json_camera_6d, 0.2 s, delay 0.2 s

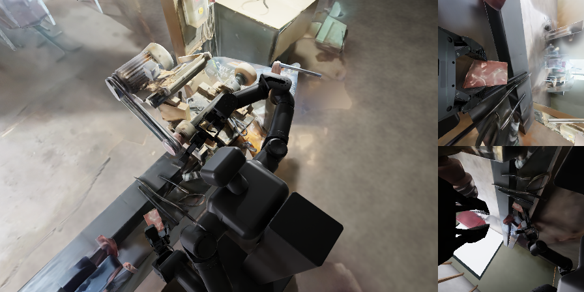R -181 79 1221, -62 75 22, -3 26 -97, 28. L -332 416 1412, -35 -29 89, 87 -46 19, 65. Camera 1467, 0 -50 -87
{"right": {"position": [-0.181, 0.079, 1.221], "rotation": [0.782, 0.608, 0.139, -0.029, 0.258, -0.966], "gripper": 0.028}, "left": {"position": [-0.332, 0.416, 1.412], "rotation": [-0.358, -0.840, -0.409, 0.866, -0.462, 0.192], "gripper": 0.065}}

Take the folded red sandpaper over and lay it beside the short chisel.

{"right": {"position": [-0.181, 0.079, 1.221], "rotation": [0.782, 0.608, 0.139, -0.029, 0.258, -0.966], "gripper": 0.028}, "left": {"position": [-0.329, 0.420, 1.414], "rotation": [-0.370, -0.840, -0.396, 0.862, -0.469, 0.189], "gripper": 0.024}}
